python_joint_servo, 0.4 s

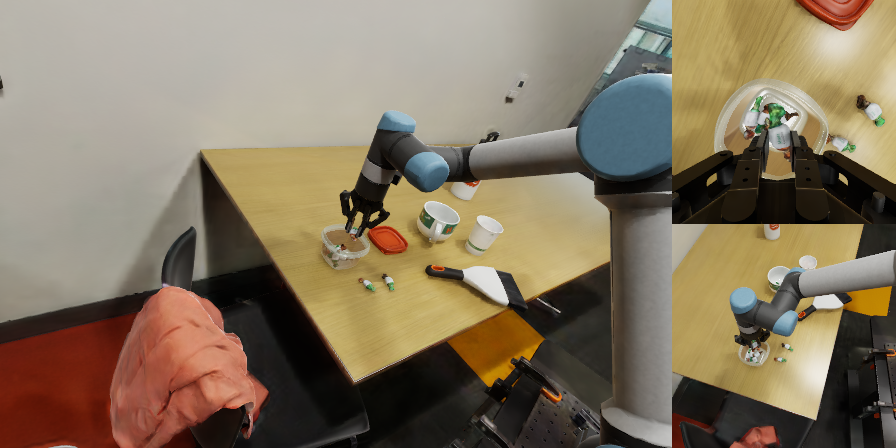R joints -200 -52 89 -127 -90 54, 680 -99 110, 0 1 -100, -96 -28 0, 19. Camera 296 644 661, 42 -71 -56, -71 -64 29
arm.servo_j([-3.484, -0.903, 1.553, -2.216, -1.568, 0.941])
arm.gripper.move(0.019)

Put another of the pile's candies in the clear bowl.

arm.servo_j([-3.477, -0.842, 1.534, -2.259, -1.566, 0.948])
arm.gripper.move(0.000)
